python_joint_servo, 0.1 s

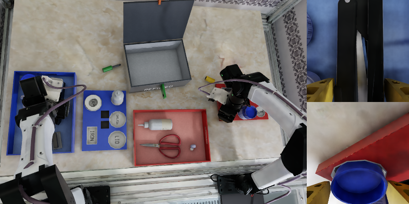R joints 12 111 74 -66 12 -41, 289 -278 34, -18 -27 -95, 82 -58 1, 60. L joints 20 95 52 -28 4 24, 326 396 29, 32 4 -95, -12 -99 -8, 51. Camera 153 202 860, 20 -19 -96, -5 -98 19
right.servo_j([0.215, 1.939, 1.285, -1.160, 0.208, -0.710])
right.gripper.move(0.060)
left.servo_j([0.350, 1.655, 0.901, -0.490, 0.072, 0.425])
left.gripper.move(0.051)

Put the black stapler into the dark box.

right.servo_j([0.205, 1.930, 1.261, -1.124, 0.198, -0.723])
right.gripper.move(0.019)
left.gripper.move(0.010)
